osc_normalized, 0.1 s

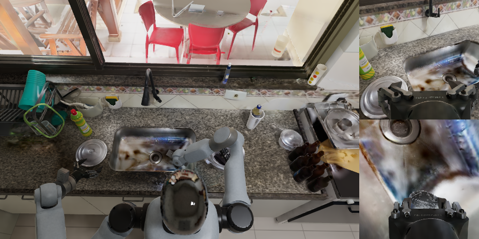R 453 1 26, 31 -1 -95, 82 -49 27, 56. L 301 461 373, 76 -30 -58, -38 -92 -3, 102. Camera -157 19 1479, 56 -1 -83, 1 -100 2

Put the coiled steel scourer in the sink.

[-0.002, 0.003, -0.011, 0.000, 0.000, 0.000, 0.68, 0.000, 0.000, 0.000, 0.000, 0.000, 0.000, -1.00]
